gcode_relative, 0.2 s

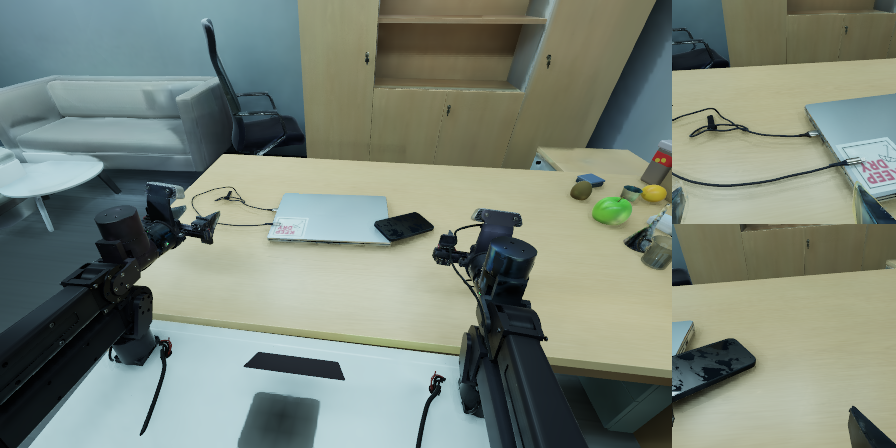R 254 -311 129, 99 -2 -15, -3 -100 -7, 88. L 252 278 139, 98 -17 -9, -17 -99 3, 86. Camera -282 -110 532, 80 12 -59, 15 -99 0

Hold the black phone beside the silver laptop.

T1 G91 G1 X9.7 Y5.8 Z-3.5 A-4.0 B1.8 C6.1 S87.8
T2 G91 G1 X4.6 Y-2.8 Z-2.7 A0.8 B0.8 C-2.8 S77.2
